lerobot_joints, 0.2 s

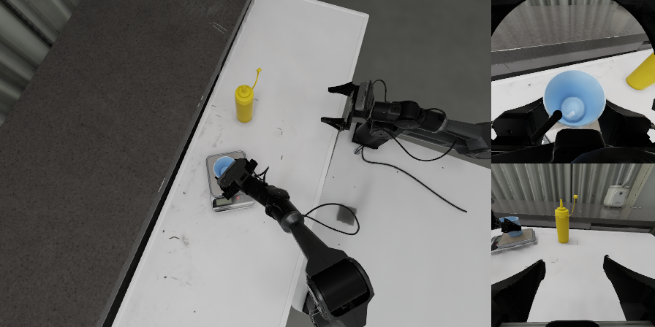R joints 4 0 4 -3 19 0, 179 -290 143, 96 5 -28, 8 -99 8, 100. L joints -43 110 -57 -61 -22 39, 413 21 87, 79 -25 -56, -30 -95 -1, 68. Camera 290 165 855, 9 -24 -97, -93 -36 0
{"right_j1.pos": 3.7, "right_j2.pos": -0.2, "right_j3.pos": 3.6, "right_j4.pos": -3.3, "right_j5.pos": 18.9, "right_j6.pos": 0.2, "right_grip.pos": 100, "left_j1.pos": -43.0, "left_j2.pos": 110.3, "left_j3.pos": -57.4, "left_j4.pos": -61.2, "left_j5.pos": -22.3, "left_j6.pos": 39.3, "left_grip.pos": 69}

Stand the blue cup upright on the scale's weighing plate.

{"right_j1.pos": 3.7, "right_j2.pos": -0.2, "right_j3.pos": 3.6, "right_j4.pos": -3.3, "right_j5.pos": 18.9, "right_j6.pos": 0.2, "right_grip.pos": 100, "left_j1.pos": -43.0, "left_j2.pos": 110.7, "left_j3.pos": -57.1, "left_j4.pos": -55.6, "left_j5.pos": -22.3, "left_j6.pos": 34.8, "left_grip.pos": 62}
